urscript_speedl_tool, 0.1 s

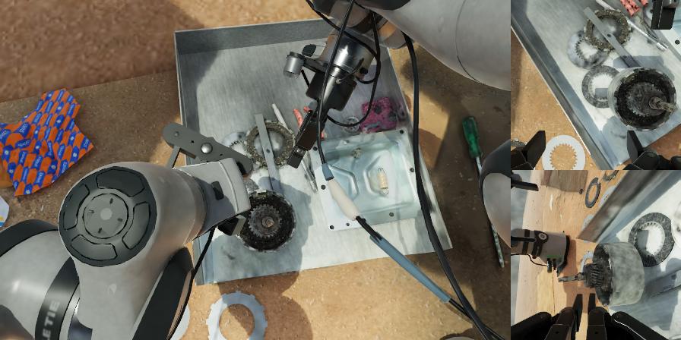R 74 618 264, -43 51 -75, 7 85 53, 11. L -86 579 167, 5 95 30, 90 9 -43, 89. Camera 784, 0 93 37, 100 0 0

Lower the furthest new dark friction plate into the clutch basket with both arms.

speedl(in_tool([0.000, 0.000, 0.000, 0.00, 0.00, 0.00]), a=5) # right
rq_move(223) # right
speedl(in_tool([0.004, -0.001, -0.002, 0.00, 0.00, 0.00]), a=5) # left
rq_move(0) # left
